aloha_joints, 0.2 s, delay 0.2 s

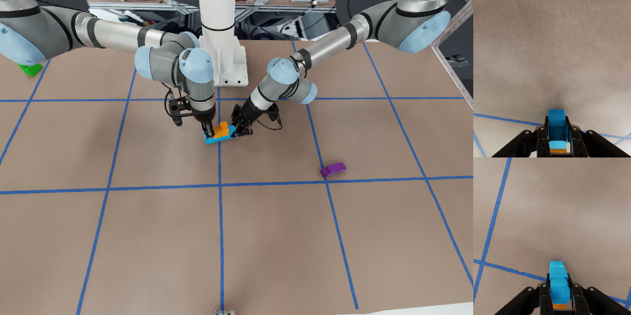R joints 27 -46 90 -93 108 145, 411 -50 64, -1 0 -100, -97 -25 0, 31. L joints -24 -120 -86 -140 -105 -188, 386 46 23, 12 -49 -86, 97 25 0, 32. Camera 805 4 703, -41 7 -91, 6 100 5
[-0.420, -2.090, -1.493, -2.442, -1.836, -3.278, 0.36, 0.479, -0.803, 1.569, -1.615, 1.891, 2.532, 0.36]

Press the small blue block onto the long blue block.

[-0.420, -2.088, -1.493, -2.438, -1.837, -3.278, 0.17, 0.475, -0.802, 1.553, -1.599, 1.889, 2.535, 0.17]
